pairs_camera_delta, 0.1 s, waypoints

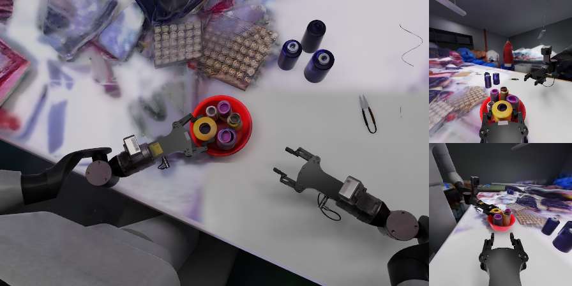R 163 44 746, -82 -49 29, 52 -85 5, 47. L -28 -31 798, 91 -40 11, 42 90 -15, 57. Camera 856, -5 -15 -99

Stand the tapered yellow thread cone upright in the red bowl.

R: position x=+0 y=+0 z=+0 rotation rx=-0.5 ry=+0.2 rz=+0.0 grip=+1 | L: position x=+0 y=+1 z=+6 rotation rx=-0.5 ry=+0.6 rz=+0.0 grip=-17
